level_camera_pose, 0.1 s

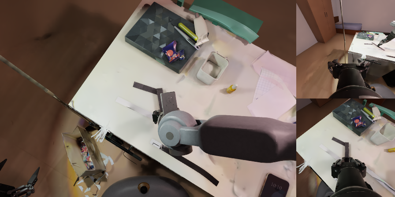R 58 858 158, -4 94 34, 99 -1 15, 21. L -372 734 -23, 17 60 78, 97 1 -22, 102. Camera 890, 0 97 23, 100 0 0
R514715290496594534599499515021 L407684244517560578597501478102

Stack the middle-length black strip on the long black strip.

R515714288494594534598499519019
